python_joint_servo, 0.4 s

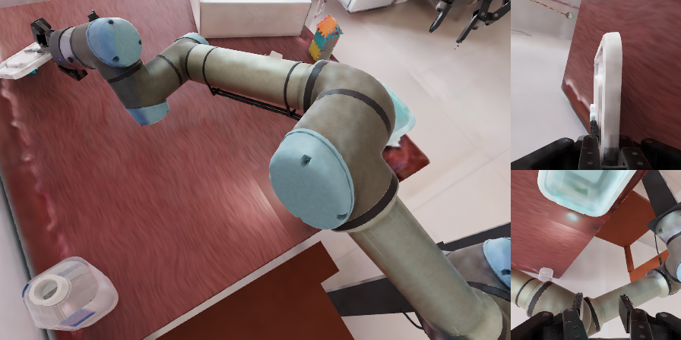R joints 122 -60 54 -75 -41 -101, 392 335 401, -50 58 -64, -77 -64 1, 42. L joints 125 -25 49 -170 -87 -91, 747 1013 121, 63 51 -58, -45 -36 -81, 14. Camera 105 848 686, 38 -30 -88, -34 -93 17
right.servo_j([2.125, -1.049, 0.944, -1.305, -0.707, -1.771])
right.gripper.move(0.042)
left.servo_j([2.187, -0.430, 0.857, -2.960, -1.520, -1.596])
left.gripper.move(0.014)

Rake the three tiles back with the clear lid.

left.servo_j([2.186, -0.505, 0.965, -2.964, -1.521, -1.599])
left.gripper.move(0.000)
